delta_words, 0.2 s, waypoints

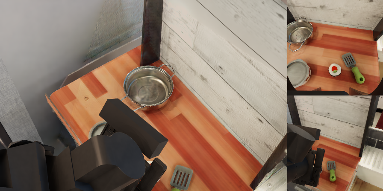R -22 613 238, 49 70 52, 72 0 -69, 56. Camera 674, 0 83 55, 100 0 0

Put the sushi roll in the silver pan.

R right 10 up 5 away 5 tipaway 0 close 1
